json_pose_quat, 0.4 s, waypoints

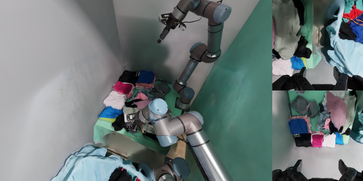R 369 -279 719, 47 2 -88, -3 100 1, 88. L 373 261 406, 45 2 -89, -1 100 2, 71. Camera 233 546 1101, 24 -61 -75, -93 -36 0
{"right": {"position": [0.369, -0.279, 0.719], "rotation": [0.245, -0.014, 0.969, 0.007], "gripper": 0.088}, "left": {"position": [0.373, 0.261, 0.406], "rotation": [0.230, -0.001, 0.973, 0.010], "gripper": 0.071}}

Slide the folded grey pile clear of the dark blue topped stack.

{"right": {"position": [0.359, -0.337, 0.609], "rotation": [0.105, -0.247, 0.963, 0.026]}, "left": {"position": [0.356, 0.137, 0.386], "rotation": [0.172, -0.183, 0.965, -0.069], "gripper": 0.012}}
